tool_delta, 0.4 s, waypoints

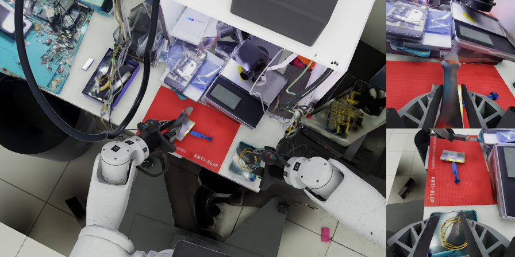R 165 1135 191, -59 75 32, 47 -1 88, 32. L -53 1186 312, 62 53 57, 77 -28 -58, 28. Camera 1261, 0 97 24, 100 0 0

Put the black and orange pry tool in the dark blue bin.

R561514606505466493499 L458427386519497524472
